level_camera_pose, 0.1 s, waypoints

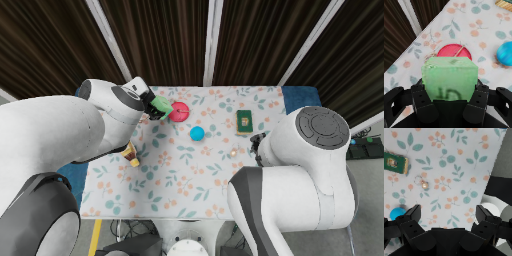R 177 591 128, 2 100 5, 24 5 -97, 85. L -159 745 405, 44 85 31, 55 2 -84, 59. Camera 864, -2 92 39, 100 3 0
R544648282502600505524505403085 L460686351544585531555502416059

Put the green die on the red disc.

R534655296503600508549505413085 L455680341541587528559497420019
